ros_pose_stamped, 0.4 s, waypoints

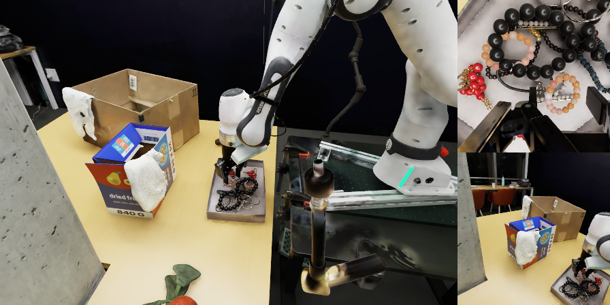R 548 15 42, -1 1 -100, 62 78 0, 57. Camera 404 752 683, 17 -80 -57, -98 -21 0
pose: {position: {x: 0.5478, y: 0.0147, z: 0.0416}, orientation: {x: -0.329, y: -0.944, z: -0.002, w: 0.004}}
gripper: {position: 0.0568}

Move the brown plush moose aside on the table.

pose: {position: {x: 0.5481, y: 0.0121, z: 0.0649}, orientation: {x: -0.325, y: -0.946, z: -0.001, w: 0.004}}
gripper: {position: 0.0564}
